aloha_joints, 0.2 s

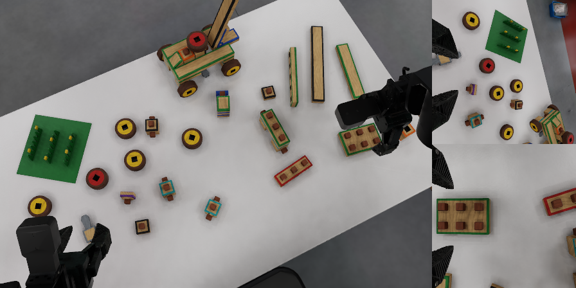R joints -38 -80 60 -102 0 29 63, 370 -479 55, 0 0 -100, 99 -16 0, 79. L joints -17 42 -8 -130 123 75 79, 411 177 203, 58 -21 -79, -34 -94 0, 48. Camera 221 -8 1004, 28 -13 -95, -43 -90 0
[-0.289, 0.740, -0.138, -2.262, 2.149, 1.313, 1.380, 0.50, -0.672, -1.396, 1.048, -1.781, 0.005, 0.507, 1.093, 0.84]

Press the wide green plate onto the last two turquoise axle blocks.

[-0.289, 0.740, -0.138, -2.262, 2.149, 1.313, 1.380, 0.50, -0.671, -1.395, 1.050, -1.778, 0.003, 0.505, 1.088, 0.85]
